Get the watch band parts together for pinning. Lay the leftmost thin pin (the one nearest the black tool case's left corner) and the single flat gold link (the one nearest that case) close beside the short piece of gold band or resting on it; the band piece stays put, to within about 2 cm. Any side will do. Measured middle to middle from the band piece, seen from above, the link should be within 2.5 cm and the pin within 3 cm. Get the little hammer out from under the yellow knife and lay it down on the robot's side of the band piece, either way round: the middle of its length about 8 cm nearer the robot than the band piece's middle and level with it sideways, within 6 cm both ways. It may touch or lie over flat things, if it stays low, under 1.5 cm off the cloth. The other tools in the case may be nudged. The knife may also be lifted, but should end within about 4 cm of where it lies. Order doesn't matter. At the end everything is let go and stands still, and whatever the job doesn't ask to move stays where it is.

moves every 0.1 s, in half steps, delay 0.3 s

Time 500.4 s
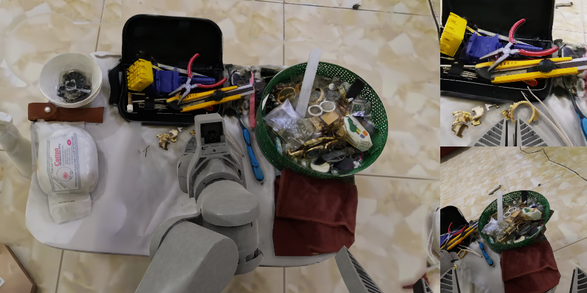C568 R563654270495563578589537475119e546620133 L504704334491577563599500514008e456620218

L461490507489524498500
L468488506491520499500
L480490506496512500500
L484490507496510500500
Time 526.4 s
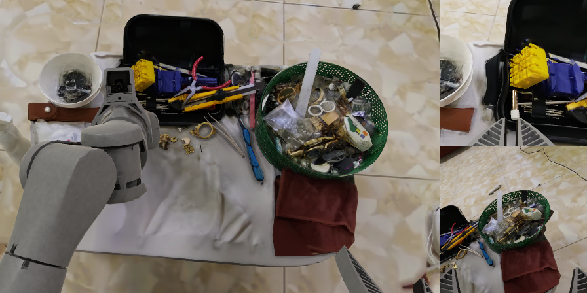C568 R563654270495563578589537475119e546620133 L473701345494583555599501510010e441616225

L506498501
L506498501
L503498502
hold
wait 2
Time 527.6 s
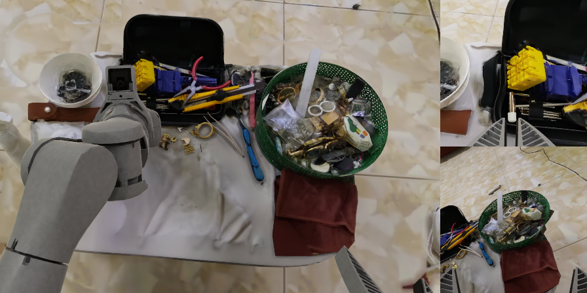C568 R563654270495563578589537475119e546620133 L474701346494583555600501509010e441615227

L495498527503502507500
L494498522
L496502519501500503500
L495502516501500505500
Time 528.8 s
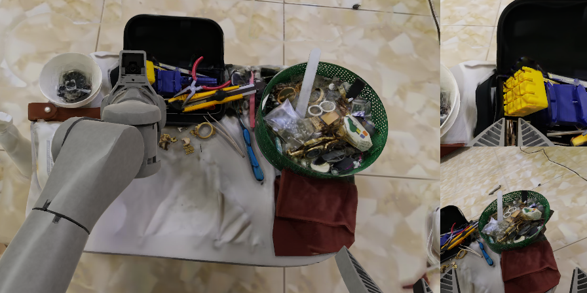C568 R563654270495563578589537475119e546620133 L474704356490581558599508507010e446602238

hold
hold
hold
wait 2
L500502500
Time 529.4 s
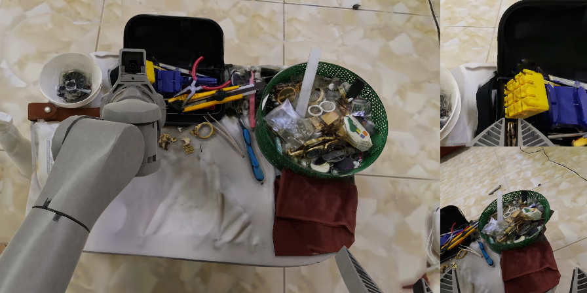C568 R563654270495563578589537475119e546620133 L474703356489581558599508507010e446602238

L497506501
L500508500
L500508500
L502506501
L500504500
L502504501
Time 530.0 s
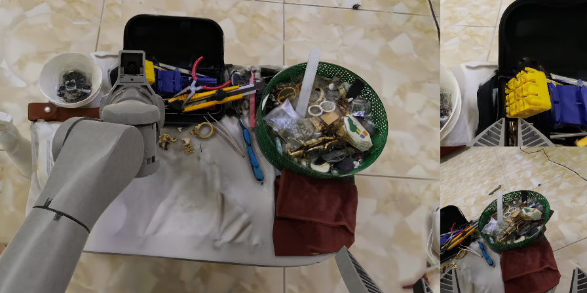C568 R563654270495563578589537475119e546620133 L473705356489581558599508507010e446601239

L502504501
L502502501
L502502501
hold
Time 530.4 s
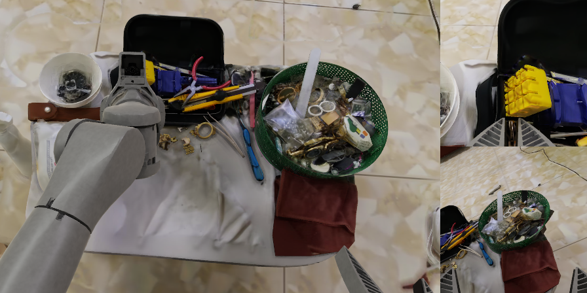C568 R563654270495563578589537475119e546620133 L473706356489581558599508507010e446600239

L503502499
L503502499
hold
hold
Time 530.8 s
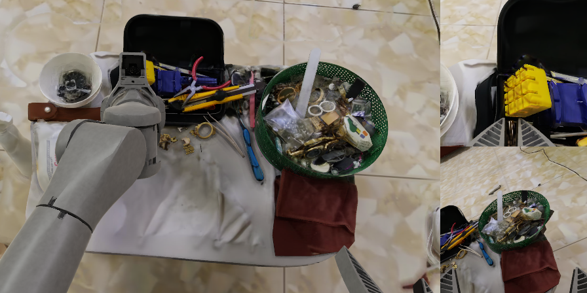C568 R563654270495563578589537475119e546620133 L473706357489581558599508507010e447600240

hold
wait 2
L501502498500502500495
L501502498500502500495
L498504496499500502495
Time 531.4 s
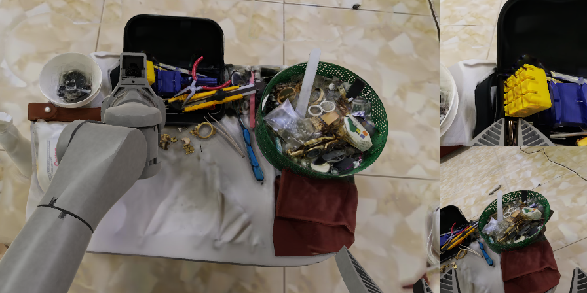C568 R563654270495563578589537475119e546620133 L473706357489581558599508507011e447600240

L498506496499500502495
L498502499500500500495
L498502499500500500507
hold
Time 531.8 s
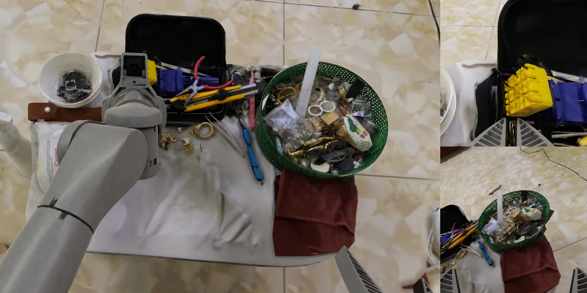C568 R563654270495563578589537475119e546620133 L474706357489581558599508507008e447600240

hold
hold
hold
hold
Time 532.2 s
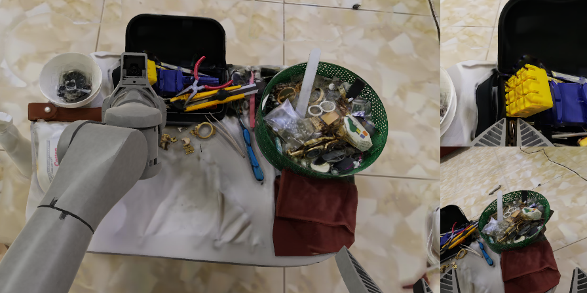C568 R563654270495563578589537475119e546620133 L474706357489580558599508507008e447600240

L498500499499500502505
L498498499
L499494497500500504500
L499490497500500507500
L500488500502500508500
L502486501502500508500
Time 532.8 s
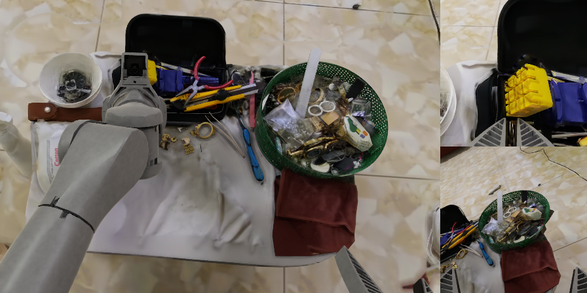C568 R563654270495563578589537475119e546620133 L474706357489581558599509507008e447599240

L503486499500500507500
L502486501501498505500
L501484503503498507500
L501484505503500507500
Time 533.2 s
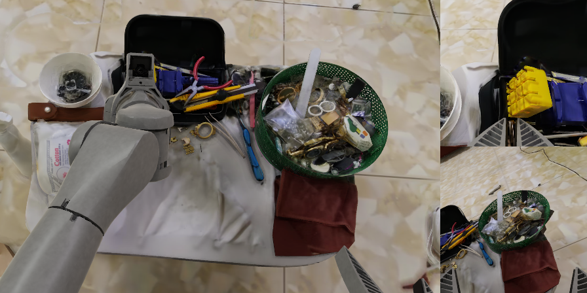C568 R563654270495563578589537475119e546620133 L473705356484580558599514507008e449599240

L502484504502500508500e507486509
L498484503502498508500e507486509
L490476505505498508500
L485474502507498509500
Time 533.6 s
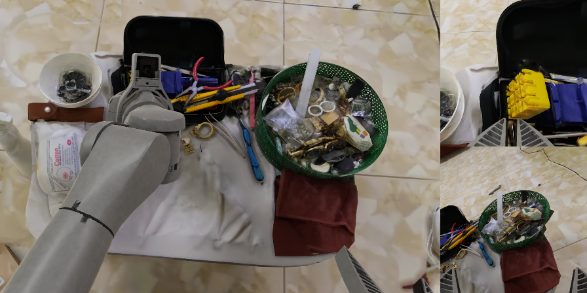C568 R563654270495563578589537475119e546620133 L474703355480579558598519507008e450599239

L472482488503494511500e488524486
L464482483502492513500e489520487
L463478480502488513500
L472480474500484512500
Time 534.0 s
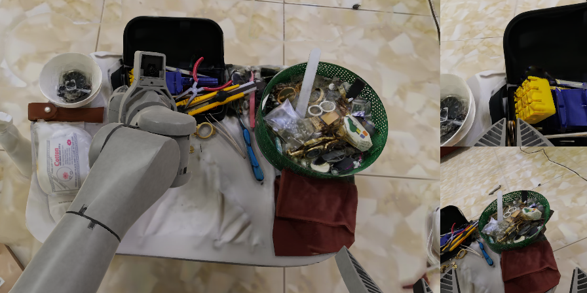C568 R563654270495563578589537475119e546620133 L471699355475576560596525509008e451601239

L474482470497482510500
L473482472498482508500
L483484485500488504500
L486488489499492502500
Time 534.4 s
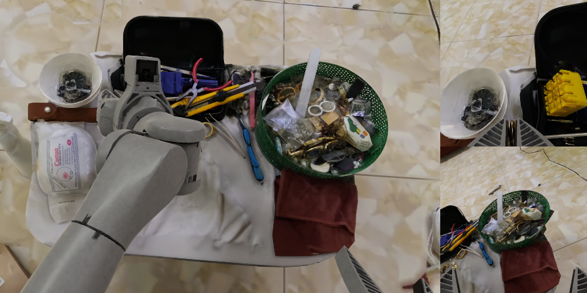C568 R563654270495563578589537475119e546620133 L463696350462573557592534518008e451603237

L478490489500492500500
L478490489500492500500
L483494490499494502500
L487494494501496498500
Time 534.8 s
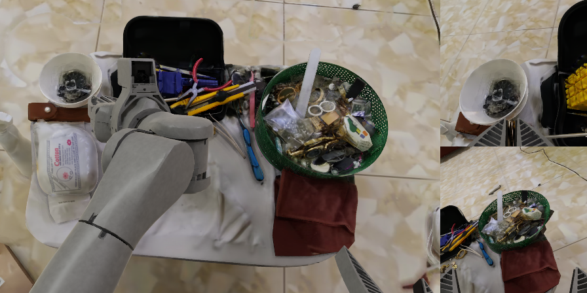C568 R563654270495563578589537475119e546620133 L459693346455572553589538525008e452603236

L489494496
L485496493500496496500
L487496494501496494500
L489492498503498490500
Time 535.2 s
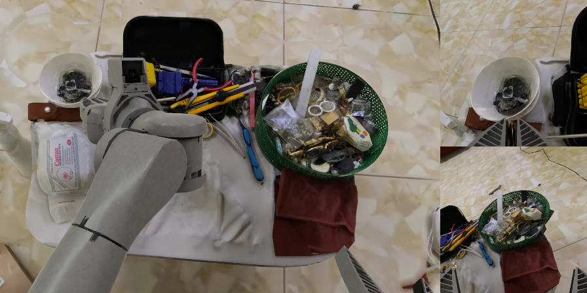C568 R563654270495563578589537475119e546620133 L456692345453572551588537528008e451606234

L488496497502500489500e493534470
L490498497502500489500e499530471
L506500494502500492500
L501498498
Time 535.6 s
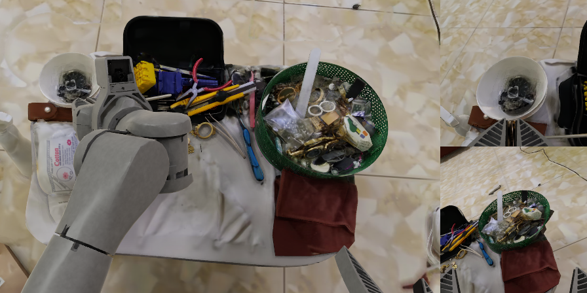C568 R563654270495563578589537475119e546620133 L453691344456574551590532531008e449611231

hold
L496498502
hold
L497498501
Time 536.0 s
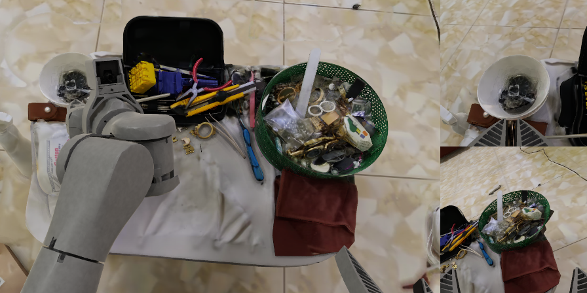C568 R563654270495563578589537475119e546620133 L453691344459575552591528531008e449614227

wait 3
L505500496499502497500
L510502492498506496500
L527508479495510492500
L539510470493514489500
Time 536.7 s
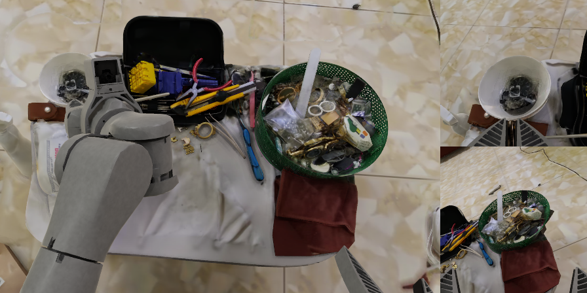C568 R563654270495563578589537475119e546620133 L452690344459575552591528531008e449615227

L551514458490520485500
L555514451489522484500e498528464
L539512463491516488500e504520474
L544514461491516488500
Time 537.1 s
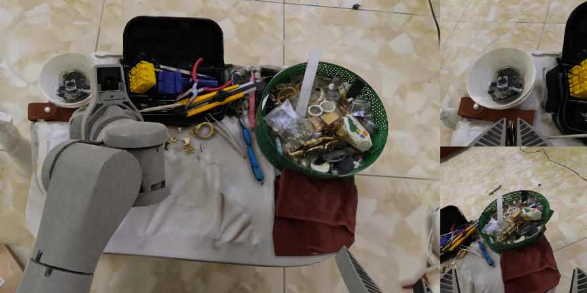C568 R563654270495563578589537475119e546620133 L458691339468579552595523522008e447618223

L551516454491518488500
L548518454491516488500
L542524453493510491500
L539528451496508495500
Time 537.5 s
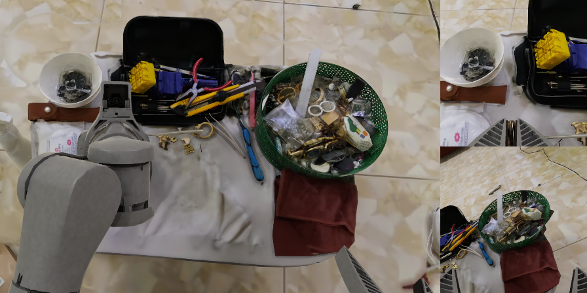C568 R563654270495563578589537475119e546620133 L467694331483585550598515508008e447622218

L537528454496506495500
L530526462
L526524469
L523520474
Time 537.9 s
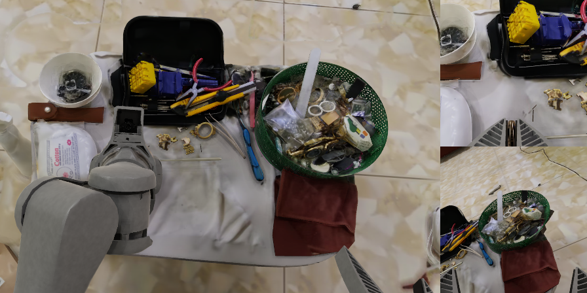C568 R563654270495563578589537475119e546620133 L475698322490587548599510501008e447625213

L514514480
L509512489
L506512494
L504512498
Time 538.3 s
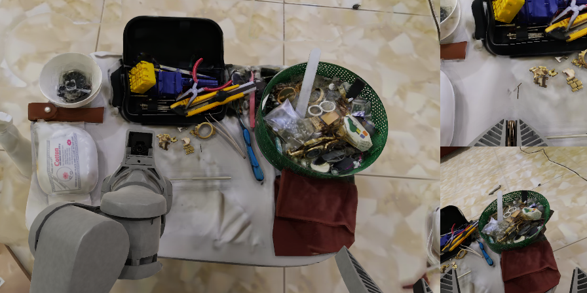C568 R563654270495563578589537475119e546620133 L479703316492588547600509500008e448628208

L505512496
L504508498
L503508499
L502510501
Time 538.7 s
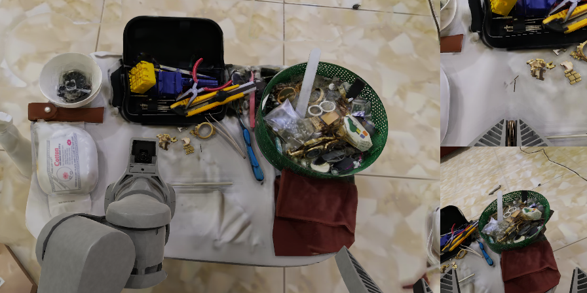C568 R563654270495563578589537475119e546620133 L480705315492588547600509500008e448628206

L502508501
L503506502
L503504502
Le491498504
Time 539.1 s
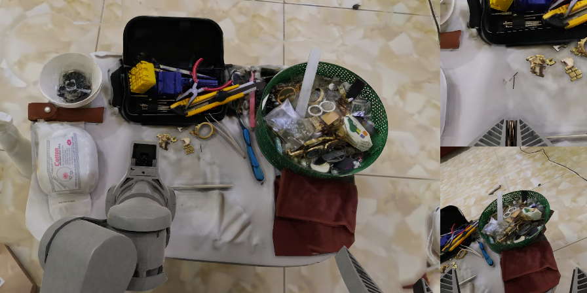C568 R563654270495563578589537475119e546620133 L480707314492588547600509500008e447629206

L502498504500500500517
L501498503500500500517
L502498504501500498511
L502496504
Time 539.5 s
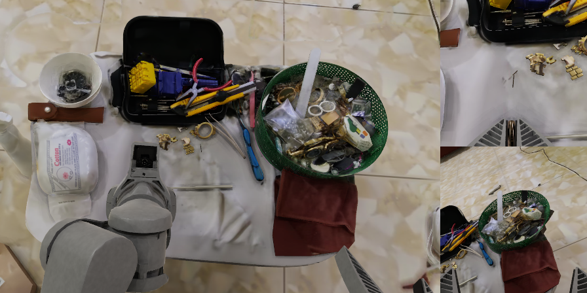C568 R563654270495563578589537475119e546620133 L480708314492588547600509500011e446629206

L503498502
hold
hold
hold
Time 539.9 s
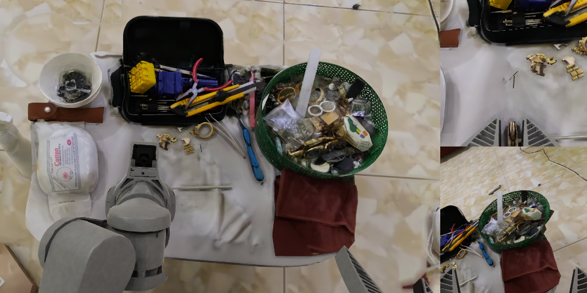C568 R563654270495563578589537475119e546620133 L480708314492588547600509500023e446628206

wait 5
L500492500
L500484500
L500466493501504498500
L498452487505508496500
L496448476509514493500
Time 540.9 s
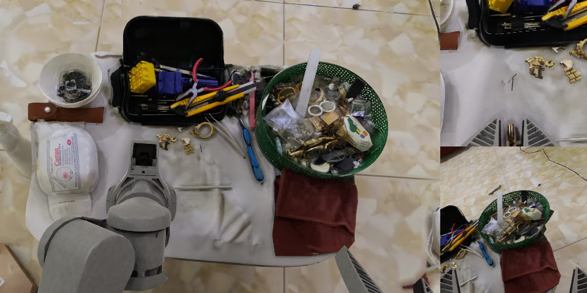C568 R563654270495563578589537475119e546620133 L480706315493588547600508500023e445629206

L496450467512520491500
L492456467511520493500
L480462471509516496500
L484474481505512499500
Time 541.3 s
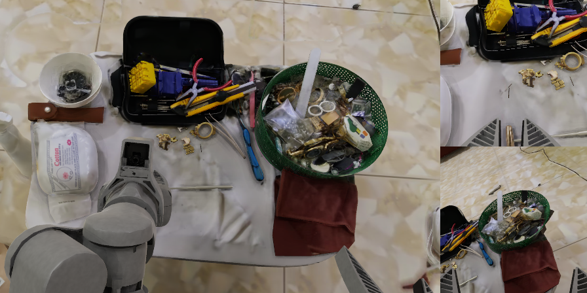C568 R563654270495563578589537475119e546620133 L482695313501585553600503493023e441630202

L488486486504508500500
L492498490
L497504493
L499504497
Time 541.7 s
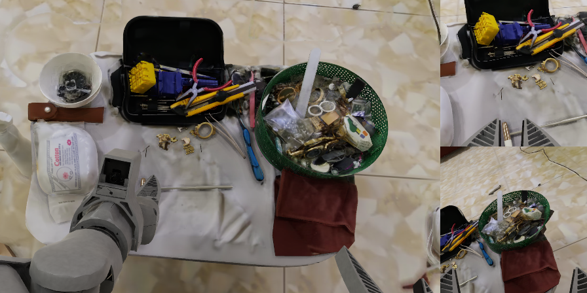C568 R563654270495563578589537475119e546620133 L481687309511581557598499482023e428631197

hold
hold
hold
hold
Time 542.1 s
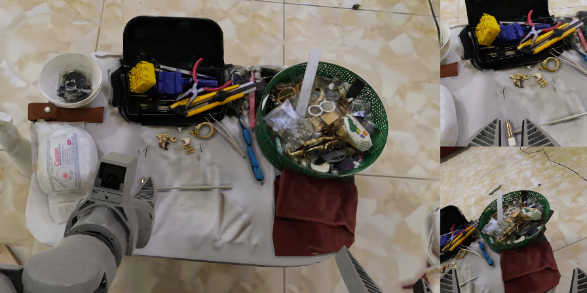C568 R563654270495563578589537475119e546620133 L480687308511581558598500481023e426630196

hold
hold
hold
hold
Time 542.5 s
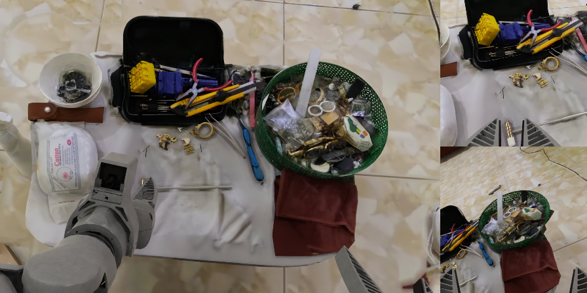C568 R563654270495563578589537475119e546620133 L481687308511581558598500481023e426630196

hold
hold
hold
hold
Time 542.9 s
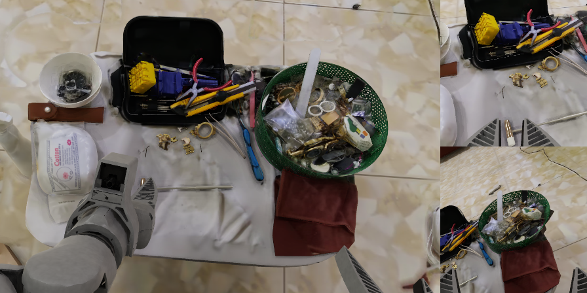C568 R563654270495563578589537475119e546620133 L481687308511581558598500481023e426630196

hold
hold
hold
hold
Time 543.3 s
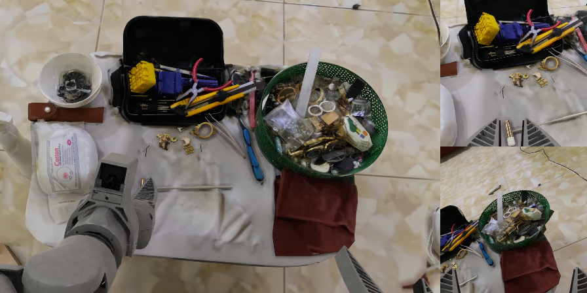C568 R563654270495563578589537475119e546620133 L481687308511581558598500481023e426630196

done
